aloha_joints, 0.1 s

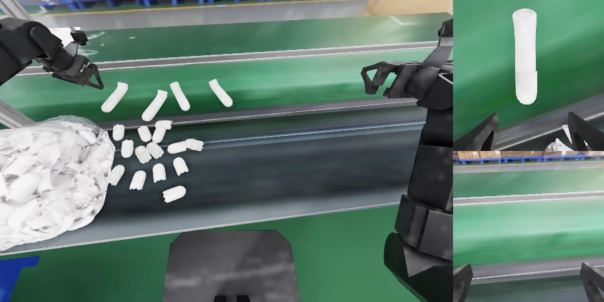R joints -13 25 -15 -111 -30 5 61, 591 -367 226, 93 2 -38, 3 -100 1, 99. L joints 67 -51 -69 54 74 -13 -68, 679 454 120, 25 -5 -97, -25 -97 -2, 64. Torso joints 100. Base. Camera 219 23 488, 50 0 -87, 0 -100 0
[1.165, -0.890, -1.206, 0.944, 1.294, -0.230, -1.190, 0.64, -0.229, 0.444, -0.264, -1.940, -0.520, 0.090, 1.061, 0.99, 0.100, 0.000, 0.000, 0.000]

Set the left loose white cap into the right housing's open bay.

[1.165, -0.893, -1.206, 0.951, 1.295, -0.228, -1.191, 0.65, -0.229, 0.444, -0.264, -1.940, -0.520, 0.090, 1.061, 0.99, 0.100, 0.000, 0.000, 0.000]
